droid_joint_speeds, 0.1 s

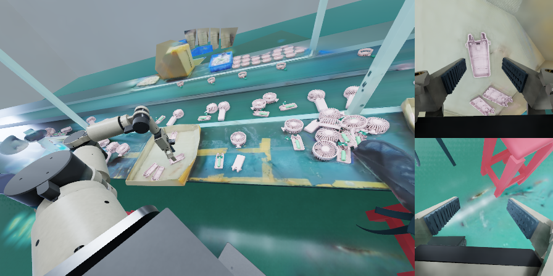R joints 119 -88 69 83 -10 -60 -154, 504 -443 -144, 52 -3 -85, -4 -100 1, 76. L joints -16 11 0 -112 -86 84 1, 399 615 59, 0 0 -100, -57 -82 0, 59. Base. Head 41 52. Camera 247 33 642, 42 58 -70, 61 -75 -26

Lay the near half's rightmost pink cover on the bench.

[0.00, 0.00, 0.00, 0.00, 0.00, 0.00, 0.00, 0.00, 0.11, -0.02, -0.13, 0.02, 0.01, 0.02, 0.02, 0.22, 0.000, 0.000, 0.00, 0.00, 0.00]
